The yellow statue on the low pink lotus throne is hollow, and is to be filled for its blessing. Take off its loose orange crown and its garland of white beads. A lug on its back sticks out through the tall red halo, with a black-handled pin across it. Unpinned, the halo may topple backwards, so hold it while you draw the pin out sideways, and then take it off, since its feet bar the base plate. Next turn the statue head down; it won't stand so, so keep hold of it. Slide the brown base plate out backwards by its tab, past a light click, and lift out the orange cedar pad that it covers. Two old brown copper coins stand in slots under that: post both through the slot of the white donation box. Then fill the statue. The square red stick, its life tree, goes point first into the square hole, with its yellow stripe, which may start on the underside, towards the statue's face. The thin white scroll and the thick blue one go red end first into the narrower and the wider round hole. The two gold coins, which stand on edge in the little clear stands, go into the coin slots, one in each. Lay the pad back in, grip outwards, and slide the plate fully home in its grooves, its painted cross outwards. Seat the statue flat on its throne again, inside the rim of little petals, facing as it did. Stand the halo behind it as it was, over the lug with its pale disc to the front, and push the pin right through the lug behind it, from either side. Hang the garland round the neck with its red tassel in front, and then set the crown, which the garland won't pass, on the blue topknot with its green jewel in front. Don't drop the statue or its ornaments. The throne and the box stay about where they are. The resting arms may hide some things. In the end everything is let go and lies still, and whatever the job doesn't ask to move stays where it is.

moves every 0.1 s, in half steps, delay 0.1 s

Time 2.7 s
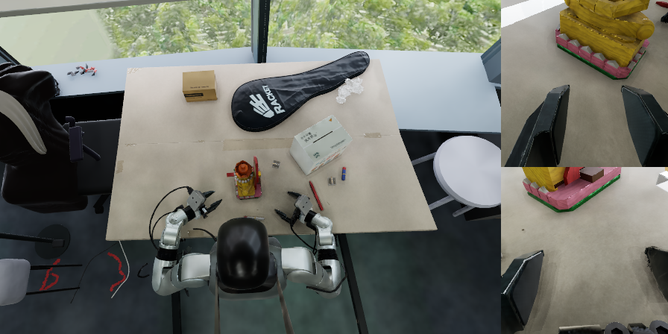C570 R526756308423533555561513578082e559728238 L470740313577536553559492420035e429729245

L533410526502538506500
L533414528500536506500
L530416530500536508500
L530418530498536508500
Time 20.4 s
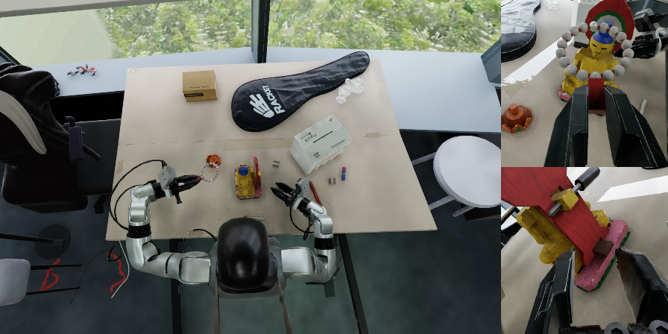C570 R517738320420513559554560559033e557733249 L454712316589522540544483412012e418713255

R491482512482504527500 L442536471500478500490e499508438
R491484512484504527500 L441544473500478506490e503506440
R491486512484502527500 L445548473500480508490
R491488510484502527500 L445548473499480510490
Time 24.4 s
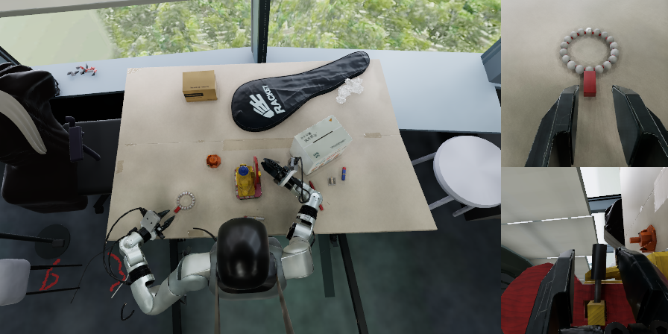C570 R508732341422486562480598498033e540735275 L426749296556549567576501435025e426720227

L498496500
L498498500
hold
hold
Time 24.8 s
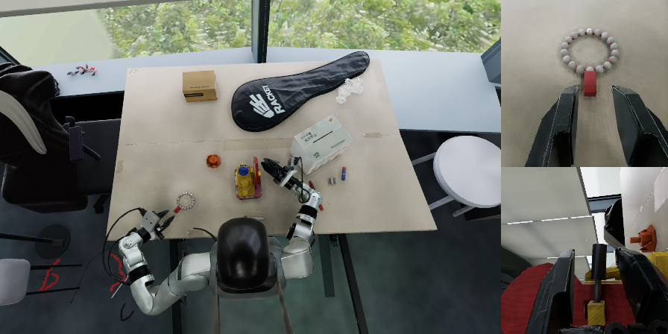C570 R508732341422486562480598498033e540735275 L426749296556549567577501436025e426720227

hold
L528486506506504494475
L553472511513508489475
L573464514517510485488
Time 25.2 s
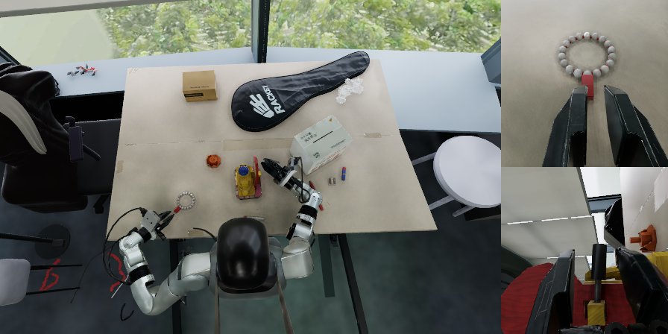C570 R508732341422486562480598498033e540735275 L429747296559545567575501434000e427720227

L556474509511506489500
L574462508513508487500
L594448509519508483500
L617432512523512479500
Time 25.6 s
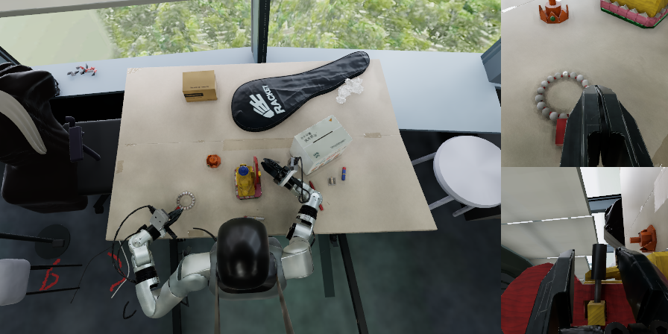C570 R508732341422486562480598498033e540735275 L442740298564534569572502431000e429722225

L621428513523512479500
L610440510519510481500
L596450509517506483500
L586460509515506485500
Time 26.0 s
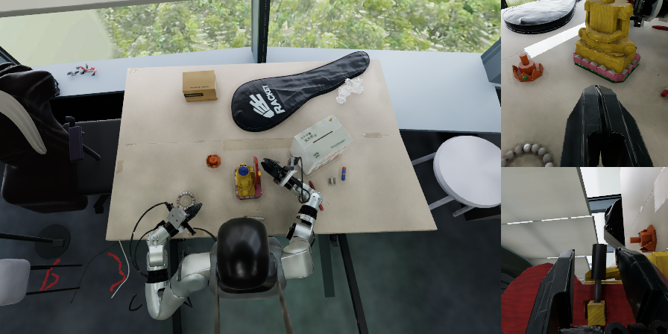C570 R508732341422486562480598498033e540735275 L459729301570518569569504428000e432725224

L562472505511506489500
L562478507509504486500
L569478512509502486500
L583472513513504485500
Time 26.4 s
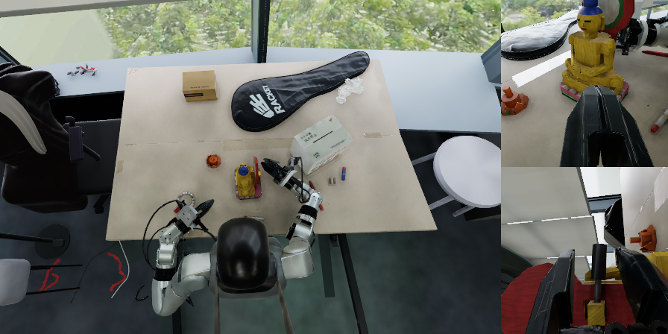C570 R508732341422486562480598498033e540735275 L470724303572507569569504427000e434728227

L562482507509504490500
L564488509509502488500e509518527
L573490516509502486500e514524535
L585486519513504485500
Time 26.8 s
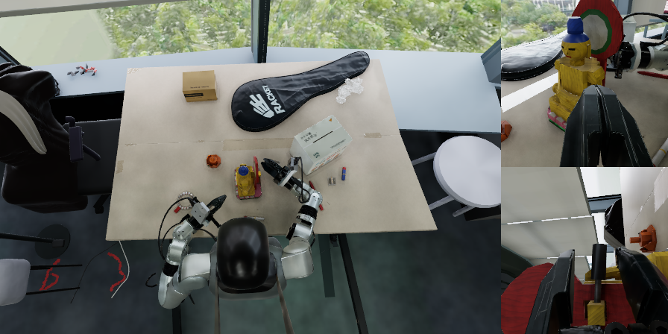C570 R508732341422486562480598498033e540735275 L481721306573498569569504427000e436733232

L565490512509502488500
L555502511507502490500
L551502511507502490500
L549500513507502490500
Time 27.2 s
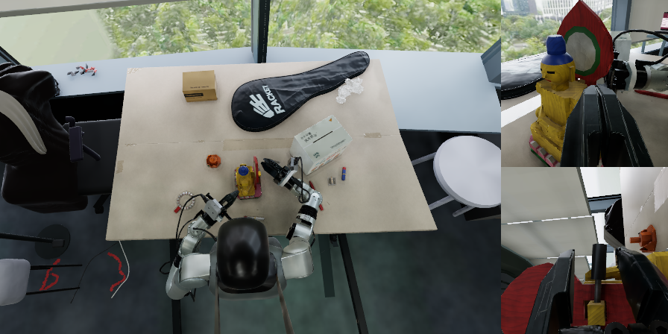C570 R508732341422486562480598498033e540735275 L490720310572490569569503428000e440737237

L544500506504502492500
L538500504504504494500
L534496502506504494500
L530496502506504496500
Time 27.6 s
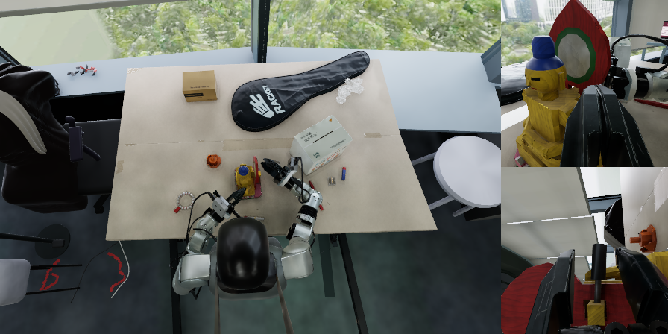C570 R508732341422486562480598498033e540735275 L494721312571487569569502428000e444740240

L530494500506502496500
L530492500506502496500
L530492500504504494500e509506515
L524492499504504496500e503504512
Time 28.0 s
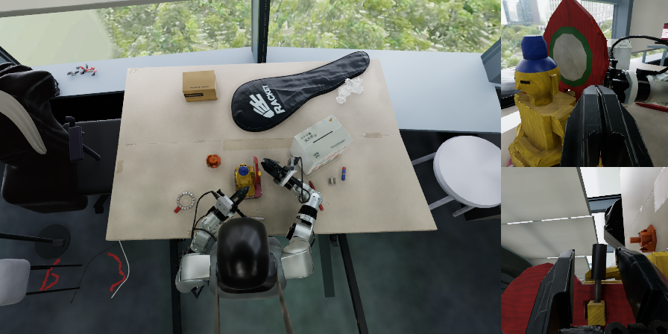C570 R508732341422486562480598498033e540735275 L497721313571485569570502429000e446740241

L520492495504504496500
L516492493502504496500
L515490491504504496500
L515490491504504498500
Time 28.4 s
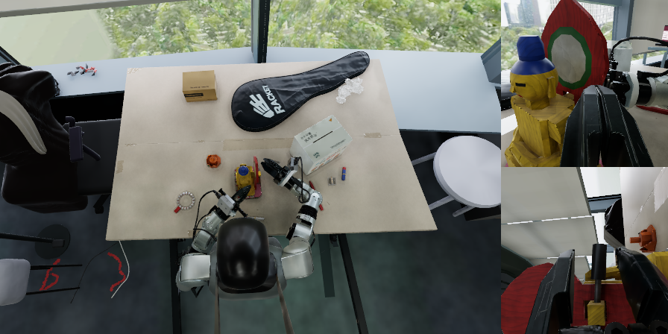C570 R508732341422486562480598498033e540735275 L498721314570484569570502429000e446741242

L515490491504504498500
L510494495
L506494496
L504494498
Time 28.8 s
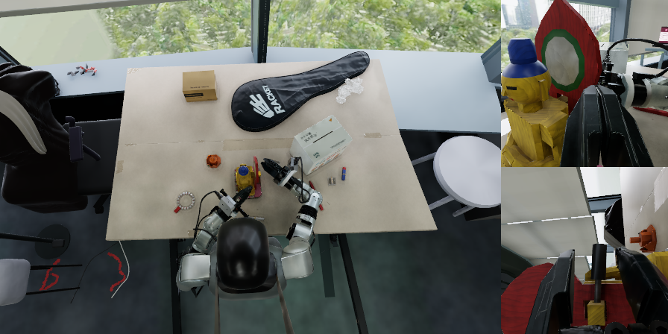C570 R508732341422486562480598498033e540735275 L499721313571483568569502428000e446741243

L502496498
hold
hold
hold
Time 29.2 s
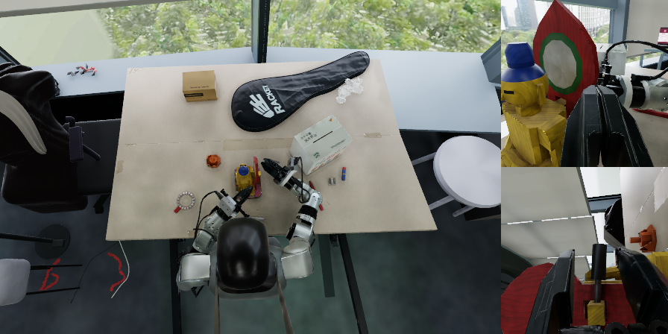C570 R508732341422486562480598498033e540735275 L499720313572483568569502428000e447741244

R490504501492498502500 L511498513
R482508501486496501500 L521496521
R480504503484496503500 L523500525498498502500
R488502503488498501500 L517506519
R488498503494500502500 L511506517
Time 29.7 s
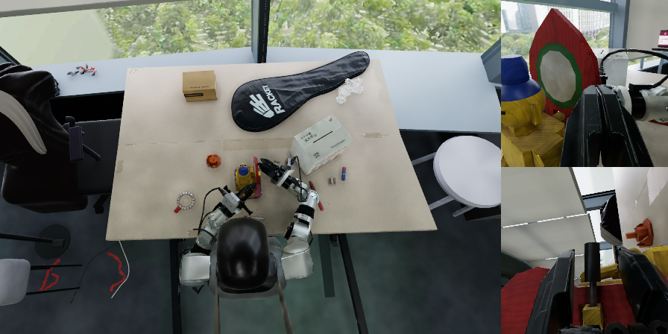C570 R504734341421491560481597489033e538735275 L503718316571481568569503428000e449742247

R486496503 L507506516498498502500
R484494503e474500507 L505506516
R484494503e474500507 L507504514
R492500502 L505504510
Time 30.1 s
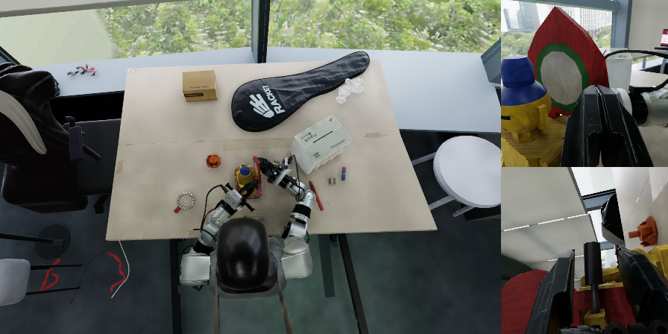C570 R501733342421490561479597488033e535736276 L504718318571482568570503429000e450742249

R494502502 L504504506
R488498501 L502504504
R488498501 L502504504
R494498500 L500504502
